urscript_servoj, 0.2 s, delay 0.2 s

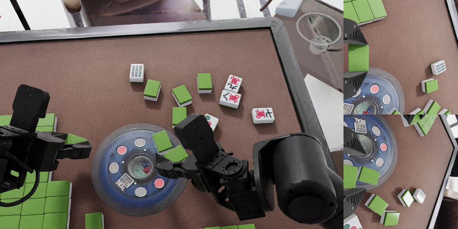R joints -28 -31 40 -123 -75 63 -42, 451 9 72, 56 43 -70, 61 -79 0, 62. L joints -27 44 -9 -111 97 89 45, 477 225 80, 46 -20 -87, -40 -92 -1, 49. Camera 161 28 752, 49 -3 -87, -7 -100 0
servoj([-0.4825, -0.5420, 0.6910, -2.1493, -1.3174, 1.1047, -0.7304]) # right
rq_move(107) # right
servoj([-0.4758, 0.7647, -0.1508, -1.9407, 1.6902, 1.5607, 0.7828]) # left
rq_move(140) # left

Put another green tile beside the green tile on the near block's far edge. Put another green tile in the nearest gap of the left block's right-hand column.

servoj([-0.4478, -0.5188, 0.6856, -2.1338, -1.3040, 1.0739, -0.7968]) # right
rq_move(239) # left
